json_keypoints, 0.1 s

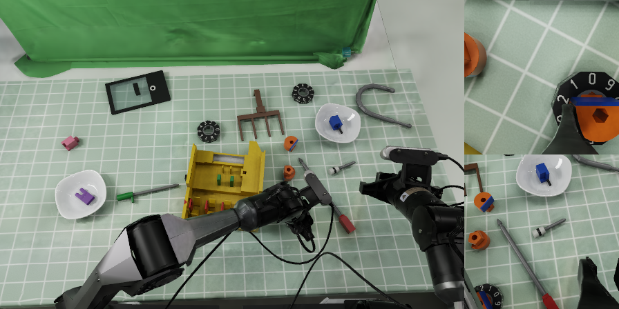R 263 -324 205, 63 -7 -77, -8 -100 3, 24. L 233 -166 37, 16 -31 -94, -88 -48 0, 39. Camera -1 -1 860, 44 0 -90, 0 -100 0
{"right": {"points": [186.8, -315.2, 297.0, 264.5, -302.1, 203.9, 261.1, -346.0, 205.3]}, "left": {"points": [212.9, -129.7, 149.1, 206.6, -180.7, 36.6, 258.7, -152.0, 36.5]}}

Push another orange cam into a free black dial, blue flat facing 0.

{"right": {"points": [186.8, -315.2, 297.1, 264.5, -302.7, 204.0, 261.2, -345.6, 205.4]}, "left": {"points": [212.6, -129.8, 149.1, 199.6, -184.5, 36.6, 265.6, -148.3, 36.5]}}
